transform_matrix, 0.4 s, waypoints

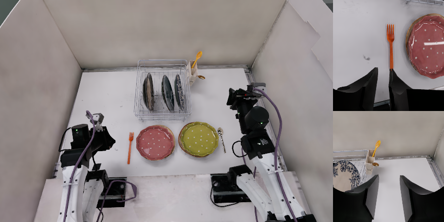R 299 -283 348, 100 -2 6, -1 -100 -6, 36. L 183 261 147, 67 -29 -68, -9 -95 31, 18. Camera -163 12 968, 52 -1 -86, -3 -100 -1
right matrix: -0.062 -0.012 0.998 0.299 -0.060 -0.998 -0.016 -0.283 0.996 -0.061 0.062 0.348; gripper: 0.036
left matrix: 0.736 -0.089 0.672 0.183 0.148 -0.946 -0.287 0.261 0.661 0.311 -0.683 0.147; gripper: 0.018

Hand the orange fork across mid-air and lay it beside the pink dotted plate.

right matrix: -0.078 -0.256 0.964 0.275 0.020 -0.967 -0.255 -0.377 0.997 0.000 0.080 0.385
left matrix: 0.456 0.002 0.890 0.195 0.205 -0.973 -0.102 0.298 0.866 0.229 -0.445 0.204
